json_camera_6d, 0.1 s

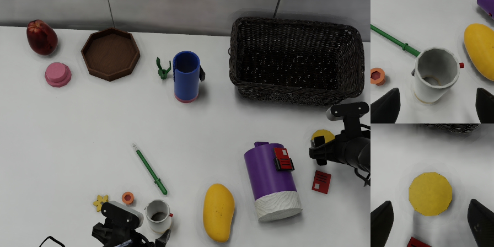R 311 40 953, -8 -10 99, 99 -14 6, 74. L -70 195 843, 42 -25 87, 88 33 -33, 71. Camera 951, 0 -41 -91
{"right": {"position": [0.311, 0.040, 0.953], "rotation": [-0.132, -0.985, -0.109, 0.988, -0.139, 0.063], "gripper": 0.074}, "left": {"position": [-0.070, 0.195, 0.843], "rotation": [0.210, -0.909, -0.360, 0.884, 0.334, -0.328], "gripper": 0.071}}

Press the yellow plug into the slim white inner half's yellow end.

{"right": {"position": [0.311, 0.040, 0.952], "rotation": [-0.132, -0.985, -0.108, 0.988, -0.139, 0.063], "gripper": 0.073}, "left": {"position": [-0.068, 0.200, 0.857], "rotation": [0.263, -0.889, -0.374, 0.897, 0.368, -0.244], "gripper": 0.070}}
